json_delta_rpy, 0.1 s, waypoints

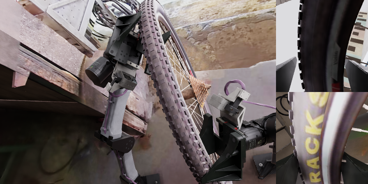R -16 -83 499, -18 86 48, 72 45 -53, 66. L 283 -85 632, -42 -81 40, -12 -39 -91, 87. Camera -70 -179 968, 48 37 -80, -12 -87 -47

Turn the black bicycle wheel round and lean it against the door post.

{"right": {"position": {"x": 0.9, "y": -1.1, "z": 1.9}, "rotation": {"roll": 0.2, "pitch": 0.3, "yaw": -0.3}, "grip": 0.28}, "left": {"position": {"x": -4.2, "y": -3.8, "z": 1.0}, "rotation": {"roll": 0.2, "pitch": -0.6, "yaw": -0.1}}}
